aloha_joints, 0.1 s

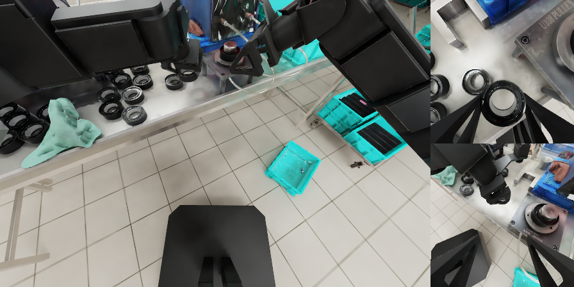R joints -63 34 53 -107 -74 3 67, 567 -38 151, 32 67 -67, 91 -42 0, 85. L joints 81 -29 -85 101 80 65 -67, 636 114 75, 42 -6 -90, -12 -99 1, 66. Torso joints 100. Base. Camera 219 27 343, 49 -1 -87, 1 -100 2
[1.409, -0.512, -1.492, 1.768, 1.401, 1.128, -1.168, 0.66, -1.095, 0.602, 0.931, -1.864, -1.296, 0.058, 1.167, 0.85, 0.100, 0.000, 0.000, 0.000]

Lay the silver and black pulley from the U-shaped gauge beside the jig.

[1.380, -0.523, -1.500, 1.849, 1.390, 1.137, -1.152, 0.55, -1.095, 0.602, 0.931, -1.864, -1.296, 0.058, 1.167, 0.86, 0.100, 0.000, 0.000, 0.000]
